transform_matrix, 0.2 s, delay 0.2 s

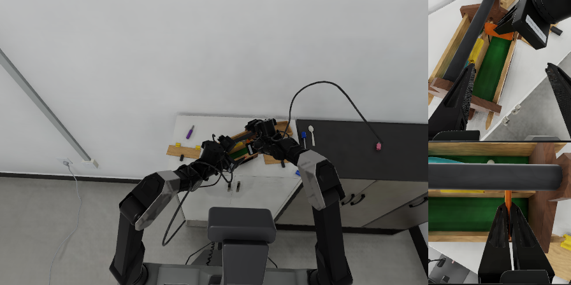R 484 -87 88, 57 32 -75, 49 -87 1, 5. L 398 -17 148, 65 -62 -44, -68 -73 1, 69. Camera -84 50 927, 56 2 -83, 3 -100 0
right matrix: 0.653 0.494 0.574 0.484 0.375 -0.869 0.322 -0.087 0.658 0.006 -0.753 0.088; gripper: 0.005
left matrix: 0.326 -0.683 0.654 0.398 -0.295 -0.731 -0.616 -0.017 0.898 0.008 -0.440 0.148; gripper: 0.069

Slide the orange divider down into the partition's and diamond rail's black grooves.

right matrix: 0.667 0.489 0.561 0.483 0.376 -0.872 0.313 -0.089 0.643 0.002 -0.766 0.072; gripper: 0.003
left gripper: 0.070
